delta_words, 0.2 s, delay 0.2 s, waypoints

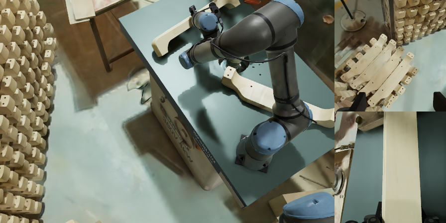R 142 1180 1067, -8 71 70, 48 64 -60, 42. L -182 805 -134, -49 86 13, 30 3 95, 87. Camera 1240, 0 91 42, 100 0 0

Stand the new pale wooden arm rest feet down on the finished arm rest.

R up 12 near 2 tipaway 0 close 40
